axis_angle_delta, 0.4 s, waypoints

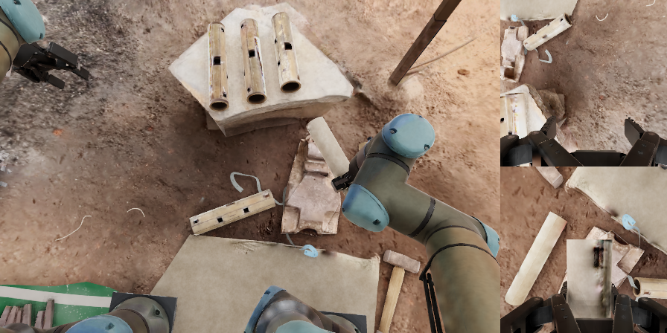R 395 -265 41, 2 4 -100, -48 88 2, 51. L 569 443 172, 3 -42 -91, -8 91 -42, 87. Camera 161 -45 796, 33 5 -94, 8 -100 -2

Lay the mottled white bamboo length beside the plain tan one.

right position: 0.4 -15.1 -4.2; rotation: -0.05 0.04 -1.00 17.1; gripper: 1.2
left position: 0.0 0.0 0.0; rotation: -0.46 0.28 -0.84 0.1; gripper: 8.8
